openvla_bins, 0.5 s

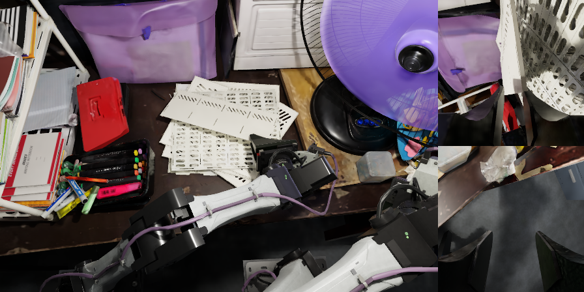R 403 150 616, 63 -10 77, 76 30 -58, 54. L 95 -12 775, -13 -65 75, 8 74 66, 22. Camera 821, 0 -37 -93

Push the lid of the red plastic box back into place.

128 128 128 128 128 128 160 128 137 139 61 137 123 144
